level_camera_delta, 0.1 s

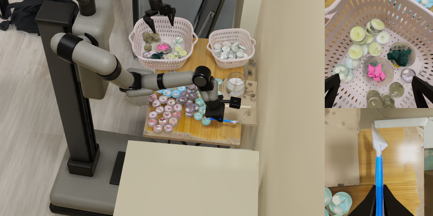R 237 1723 1315, 37 93 -6, -17 0 -99, 8. L 3 1625 1755, 27 86 -42, -85 1 -52, 89. Base. Camera 1782, 0 78 62, 100 0 0

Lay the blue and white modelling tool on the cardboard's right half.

R514503515500484501495 L500500500500500500501 B500500500
